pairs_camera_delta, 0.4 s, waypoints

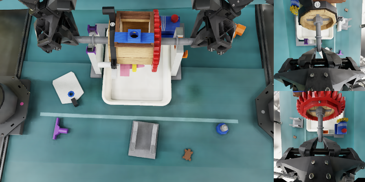R 157 -137 653, -48 37 80, 2 -90 43, 17. L -167 -143 660, 50 36 78, -4 92 -40, 17. Camera 785, -1 -30 -95

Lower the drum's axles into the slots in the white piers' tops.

R: position x=-1 y=-20 z=+6 rotation rx=-0.2 ry=-0.7 rz=+0.8 grip=-14 | L: position x=+0 y=-20 z=+6 rotation rx=-0.4 ry=+0.2 rz=-0.1 grip=-14
